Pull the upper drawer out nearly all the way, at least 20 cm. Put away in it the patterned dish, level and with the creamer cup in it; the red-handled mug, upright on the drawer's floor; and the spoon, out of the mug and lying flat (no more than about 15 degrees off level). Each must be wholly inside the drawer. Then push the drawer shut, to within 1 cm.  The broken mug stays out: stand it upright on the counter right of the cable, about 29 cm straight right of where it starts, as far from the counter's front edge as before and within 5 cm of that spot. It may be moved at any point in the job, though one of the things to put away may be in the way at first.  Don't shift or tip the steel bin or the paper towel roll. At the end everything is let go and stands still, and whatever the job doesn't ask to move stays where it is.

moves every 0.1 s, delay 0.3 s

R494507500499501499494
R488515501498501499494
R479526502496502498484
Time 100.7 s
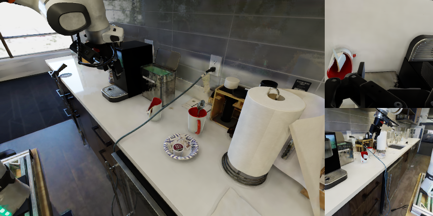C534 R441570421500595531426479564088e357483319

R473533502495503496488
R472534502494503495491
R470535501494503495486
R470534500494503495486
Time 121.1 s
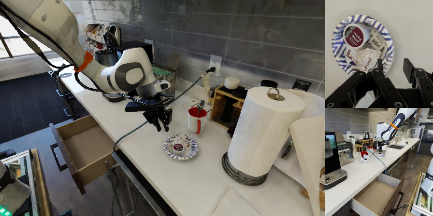C534 R498618380529594484417534544038e395494339

R516528499501501497500
R515524499501501497500
R514519499501501497500
R512515499501500496500
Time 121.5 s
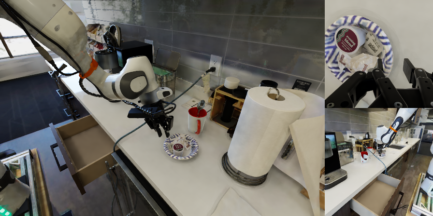C534 R500626379528595483416532545038e400497341

R510510499501500496500
R508505500501500496500
R507502501501500497500
R506500501501500497500
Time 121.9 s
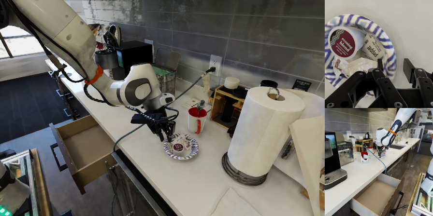C534 R502632378527595483417532545038e404500342

R505500501501500497500
R504501500500501497500
R502502500500501498462
R500501500500500499462
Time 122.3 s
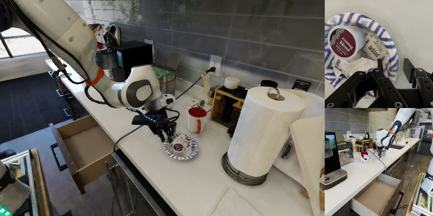C534 R503633379528595484417533545038e405500342

R499501501500500500465
R499500501500500500474
R499499501500500500484
R499499500500500500490
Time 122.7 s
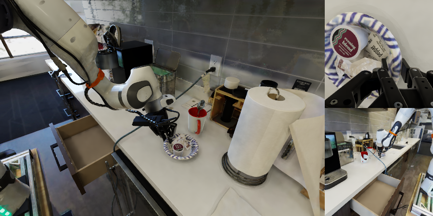C534 R504633378530594484418534545021e406501342

R499499500500500500490
R499499499500500500490
hold
hold
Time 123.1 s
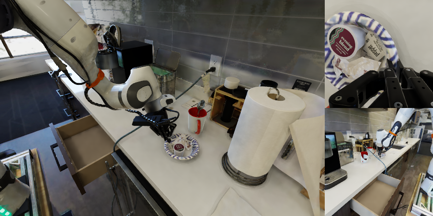C534 R504633379530594484418534545010e405501342

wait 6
R498496500
R498493500
R497486499
R495479498
R493474497
R490472496
R489479496
R489487496499500503490
R490494496499499503490
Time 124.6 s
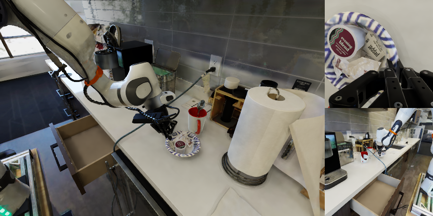C534 R505629379532593485419536546010e404499342

R491498496499499503490
R491499497499499503490
R492499497499499503490
R494498497499500503490
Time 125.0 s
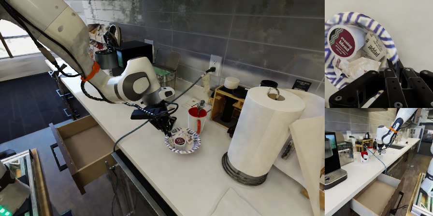C534 R504624379533593485419536546010e401497341

R496497498
R498498499
hold
hold
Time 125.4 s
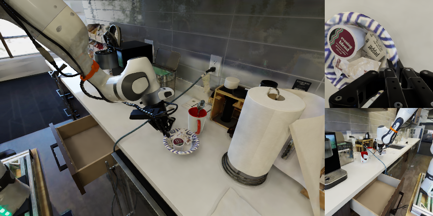C534 R503625378531594484418535545010e400497340

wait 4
R494497501
R487494502500502500490
R473488504500504500490
R462482505500506499490
R465482504500506499490
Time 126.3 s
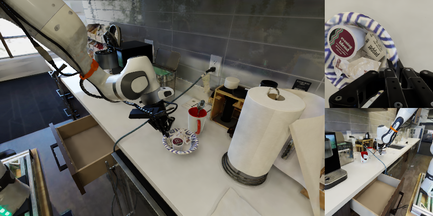C534 R502624378530594484418534545010e399496340

R460480505500507499490
R457480505500507499490
R453480506500508499490
R463484504500507499490
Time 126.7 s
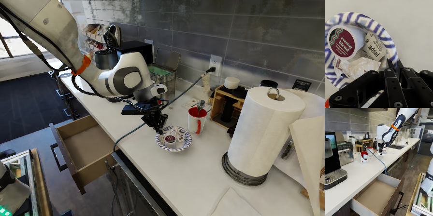C534 R493621380529594483419534548010e394493339

R461486505500507498490
R460488505501507498490
R454489507501508498490
R462490506501507499490
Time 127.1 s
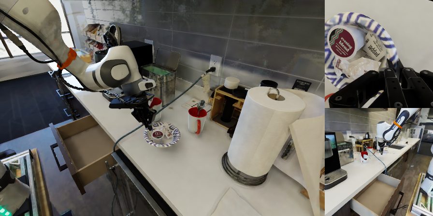C534 R482616382527594480421534552010e385489337

R461491508501507499490
R460492509501507498490
R455493510501508498490
R463494509500507498490
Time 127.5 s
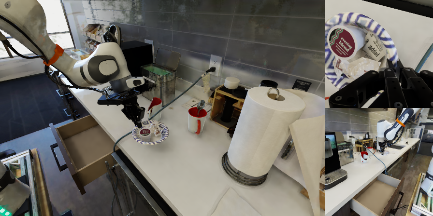C534 R470614383526594479424534556010e377486336

R462494509500507498490
R461495510501507498490
R456496512501508498490
R465496510501507498490
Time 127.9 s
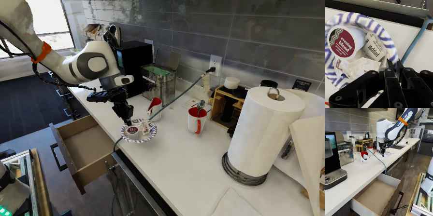C534 R458614386525594477427534560010e371485334

R463495510501506498490
R462496511501506498490
R457497512501507498490
R465496511501506498490
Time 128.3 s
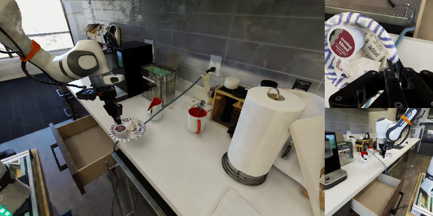C534 R447614389524594476431534564010e365484333

R464497512501505498490
R463497512502505498490
R458499514502505498490
R466498512501504498490
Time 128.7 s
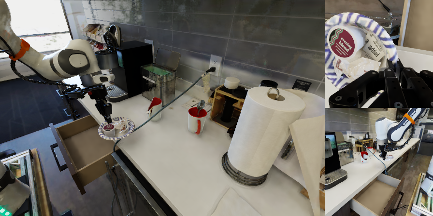C534 R435614392522594474434534567010e360484332

R465499513501503497490
R463500514501503498490
R458502516502503498490
R466501513502503498490
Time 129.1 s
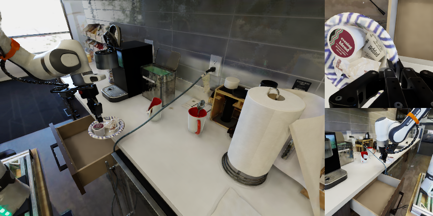C534 R424615395522594474435534568010e357484331

R465501514502502498490
R464501514501502498490
R459503517501502498490
R466501515501502498490
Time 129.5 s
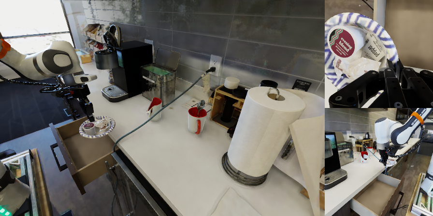C534 R412617398522594474436534569010e354484330

R466508515
R467515516
R467520516
R472531516
